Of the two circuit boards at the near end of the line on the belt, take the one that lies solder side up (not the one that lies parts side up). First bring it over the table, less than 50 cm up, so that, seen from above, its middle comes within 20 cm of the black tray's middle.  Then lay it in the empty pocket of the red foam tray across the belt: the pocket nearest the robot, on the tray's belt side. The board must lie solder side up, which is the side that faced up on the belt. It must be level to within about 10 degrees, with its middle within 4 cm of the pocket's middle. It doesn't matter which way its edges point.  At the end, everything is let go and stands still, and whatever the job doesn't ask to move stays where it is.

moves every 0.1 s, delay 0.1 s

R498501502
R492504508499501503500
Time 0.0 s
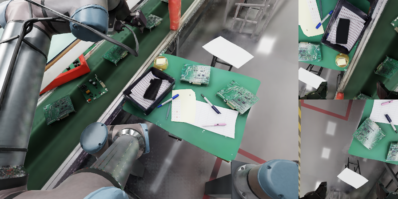C557 R622587349513588546403501526087 L470590387512588545403502523088

R483509516499503507500
R471516527497505513500
R458523537496508518500
R445530546494510523500
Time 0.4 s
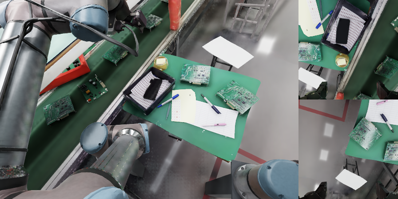C557 R617590353508590544404495528087 L470590387512588545403502523088

R433537553491512527500
R421543558488515530500
R410549560485517533500
R401554559481520534500
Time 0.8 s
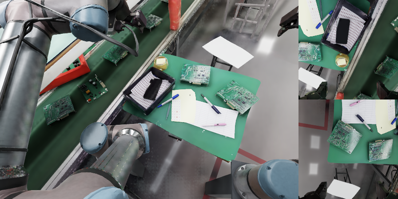C557 R601599366491593537411476540087 L470590387512588545403502523088

R393559556477521535500
R416546542481517527500
R412549538478518527500
R408551534475519527500
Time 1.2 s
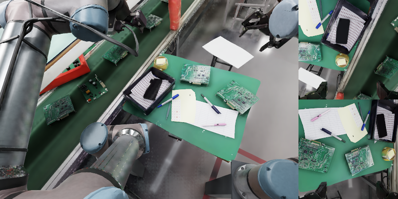C557 R578612378471593524427463558087 L470590387512588545403502523088

R399558532470521528500
R391563528465523528500
R389565522461523527500
R391565516459523525500
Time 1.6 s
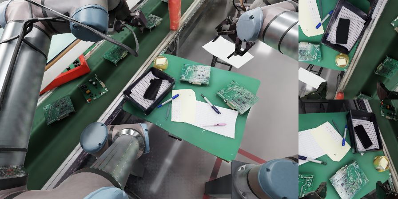C557 R553626385453588507448466578087 L470590387512588545403502523088

R396563509458522522500
R404560504458520519500
R412556499459518516500
R422551496462516513500
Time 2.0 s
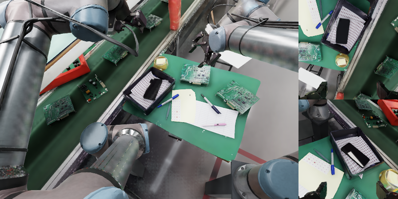C557 R529641387437577488468489594087 L470590387512588545403502523088

R433545494465514510500
R444538493470511508500
R456531493476509505500
R469522494482506504500
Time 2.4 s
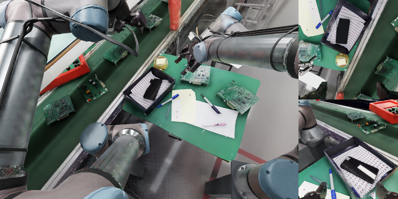C557 R513652386429566475479514597087 L470590387512588545403502523088

R480514496489504502500
R488508498494502501500
R494504499497501501500
R497502500
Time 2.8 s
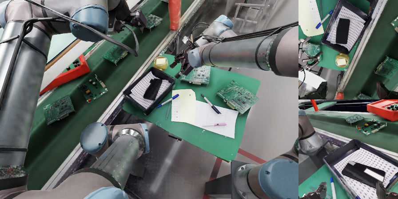C557 R509655385427563472482522596087 L470590387512588545403502523088

hold
hold
hold
hold
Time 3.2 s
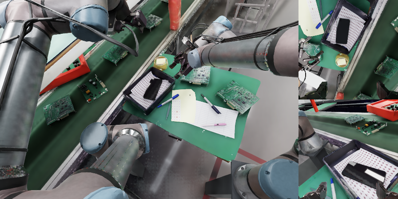C557 R508655385427562471482523596087 L470590387512588545403502523088

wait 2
R498499501
R494500503499501499500
R487500506497502498500
R479501510495503497500
R469502515494504495500
R459503519492505494500
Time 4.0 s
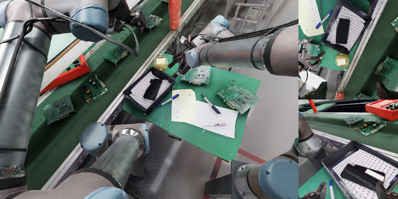C557 R505655386427562471484526595087 L470590387512588545403502523088

R449503522491507493500
R439504523489508493500
R430505524488510492500
R421506523486511491500
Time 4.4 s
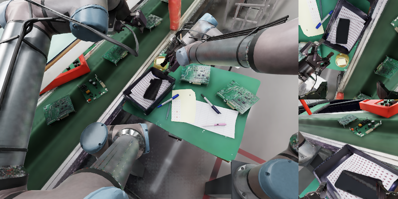C557 R492656392429564470491534594087 L470590387512588545403502523088

R413508522485513491500
R405509519485514490500
R398510516484515490500
R392511511484515490500
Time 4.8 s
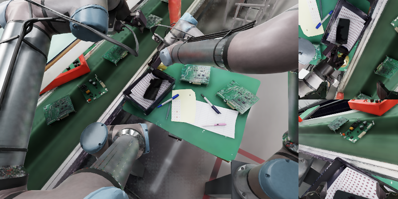C557 R471658397431566470504546589087 L470590387512588545403502523088

R387512505483516490500
R384512499483517491500
R382513493482517491500
R381514486482517491500
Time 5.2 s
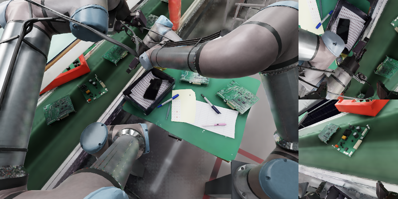C557 R444660398433567469520557580087 L470590387512588545403502523088

R382515480482517492500
R384515474482517492500
R387515468482517493500
R392515464483517493500
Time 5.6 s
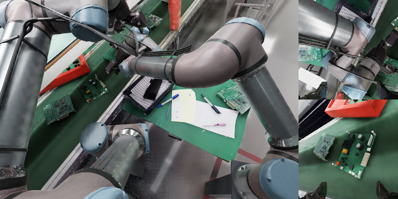C557 R416664393433567469535566567087 L470590387512588545403502523088

R398515460483516494500
R405514458484516495500
R412513456485514495500
R421512457486513496500
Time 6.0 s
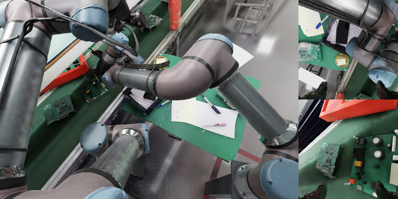C557 R391667384432566469546572552087 L470590387512588545403502523088

R430511458487512496500
R440510462488510497500
R450509466490509497500
R461507472492507498500
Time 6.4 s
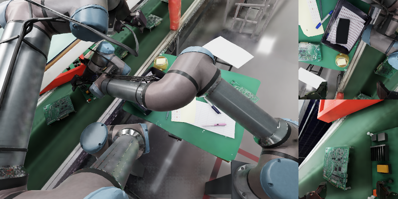C557 R375670374431565468553575539087 L470590387512588545403502523088

R472505480494505499500
R482504487496503499500
R490502493
R495502496
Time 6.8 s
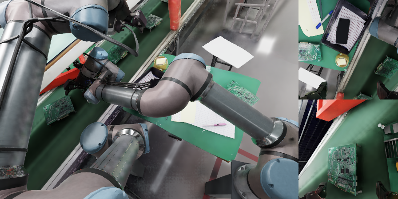C557 R369671369430564468555577534087 L470590387512588545403502523088

R498501498
hold
hold
hold
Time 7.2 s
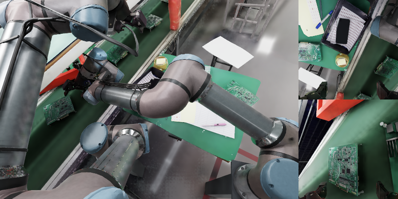C557 R368671369430564467555577533087 L470590387512588545403502523088

hold
R499503499500500500460 L505497498500502500500
R498504499500500500460 L510495495501503500500
R497506498500500500460 L515492493501505500500
R496506498 L518490491501506500500
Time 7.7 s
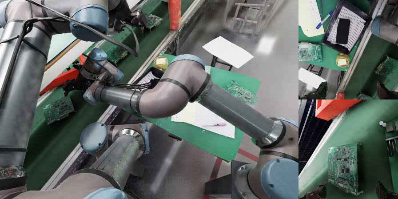C557 R368672368431564467555577533079 L471590386513588545403502524088

R496507498501500500460 L519489490501506500500
R496507498501500500471 L520489490502506500500
R496507497501500500485 L520489490502507500500
R496507497500500501487 L520489490502506500500
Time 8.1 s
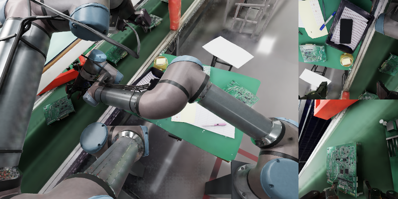C557 R367673368431565468556576533043 L476587384515588545404502529088

R496506497500500501492 L520489490502507500500
R495506497 L519488489502507500500
R495506497 L519488488501507500500
R495507497 L519488487501507500500
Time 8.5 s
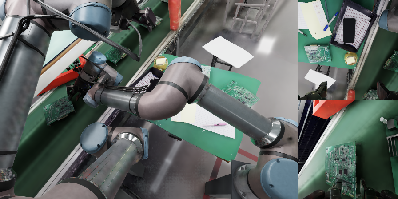C557 R366675367430564468555576533035 L481585382518587546406501534088

R496507497 L519488487501507499500
R496507497 L519488487502506499500
R496507498 L519489487502506499500
R496507498 L519489487502506500500
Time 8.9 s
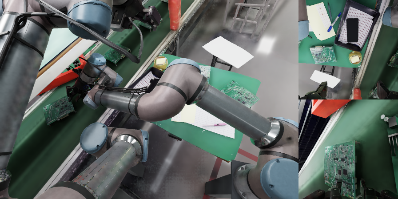C557 R365677366430564468555577533035 L485582379521587545408501540088

R496507498 L519488487502506500500
R496507497 L518488486502507500500
R495507497 L518488486501507500500
R495507497 L517489485501507500500
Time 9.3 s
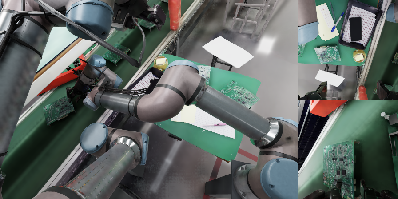C557 R364679366430564468555577533035 L490580376523586545410501544088

R495506497 L517489485501507500500
R496506498 L517490486501506500500
R496506498 L516490487501506499500
R497505498 L514491488501505499500
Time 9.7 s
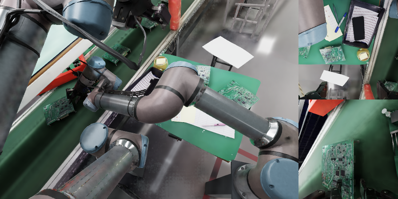C557 R363681365430564468555577533035 L494577372526585545413501549088

R497505498 L513492489501505499500
R498504498 L510494492501504500500
R496504498 L507495494
R494504497 L504497496
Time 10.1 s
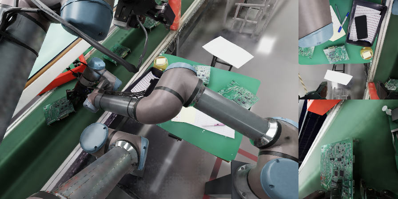C557 R362682364430564468555577533035 L497575370528585545415501552088

R492504497 L502498498
R492504496
R492504496
R493504497
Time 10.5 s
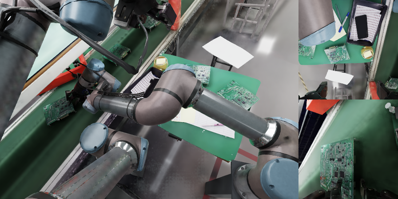C557 R360683364430564468555577533035 L497575369528585545415500553088

R494503497
R494503498
R495503498
R495503498
